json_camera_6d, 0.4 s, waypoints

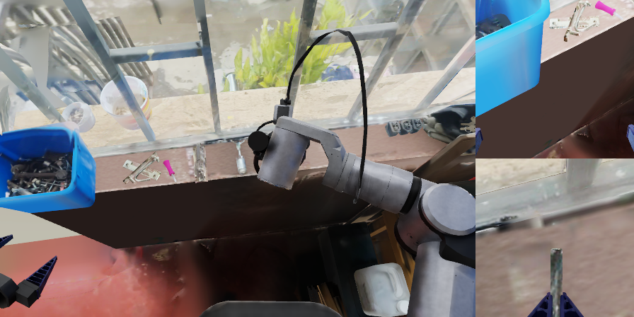R 106 -19 888, 7 -9 99, 99 10 -6, 7. L -403 176 660, 32 -45 83, 92 36 -16, 103. Camera 850, -2 -39 -92
{"right": {"position": [0.106, -0.019, 0.888], "rotation": [0.098, -0.990, -0.100, 0.993, 0.104, -0.056], "gripper": 0.007}, "left": {"position": [-0.403, 0.176, 0.660], "rotation": [0.227, -0.816, -0.532, 0.920, 0.358, -0.157], "gripper": 0.103}}

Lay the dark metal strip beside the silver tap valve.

{"right": {"position": [0.092, -0.034, 0.899], "rotation": [-0.087, -0.989, -0.115, 0.995, -0.091, 0.027], "gripper": 0.000}, "left": {"position": [-0.403, 0.176, 0.660], "rotation": [0.227, -0.816, -0.532, 0.920, 0.358, -0.157], "gripper": 0.103}}
